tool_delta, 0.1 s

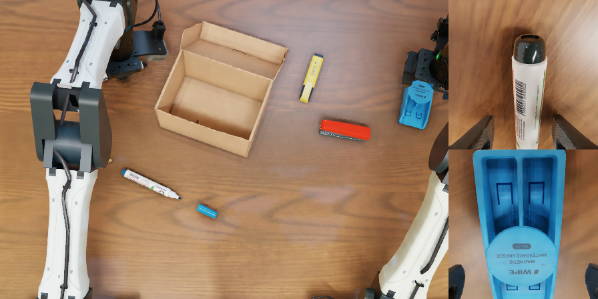R 436 868 431, 2 100 3, 96 -1 -29, 84. L -199 898 484, -16 99 2, 36 8 -93, 41. Camera 914, 3 95 32, 100 -3 0

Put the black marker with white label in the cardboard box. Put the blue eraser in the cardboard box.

R488498520500495499501 L504502506498499500499
